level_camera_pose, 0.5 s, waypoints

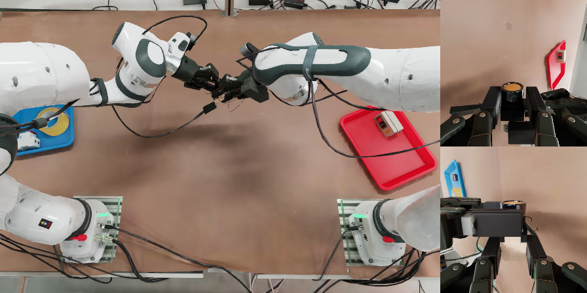R -14 805 449, -71 71 1, 71 71 -1, 30. L -21 806 487, 71 71 -1, 71 -71 -1, 34. Camera 1033, -2 95 31, 100 2 0
R496701362429571501571571499030 L495701372571571499571429499034

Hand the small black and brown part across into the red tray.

R497701362429571501571571499000 L495701372570571499571430499064
